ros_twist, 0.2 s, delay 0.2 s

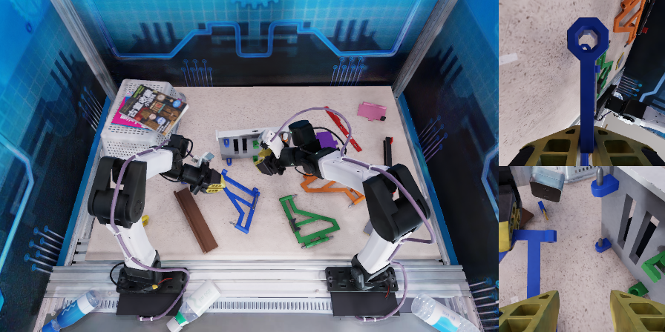R 343 -15 134, 26 80 -55, 92 -37 -10, 33. L 274 108 90, -12 -87 -48, 19 -50 85, 6. Camera -151 12 970, 49 1 -87, 0 -100 -1

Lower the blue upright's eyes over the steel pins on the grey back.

right_twist: {linear: {x: -0.001, y: 0.001, z: -0.003}, angular: {x: 0.01, y: 0.00, z: 0.02}}
right_gripper: {position: 0.034}
left_twist: {linear: {x: 0.095, y: -0.022, z: 0.131}, angular: {x: 1.32, y: -0.44, z: -0.07}}
left_gripper: {position: 0.000}
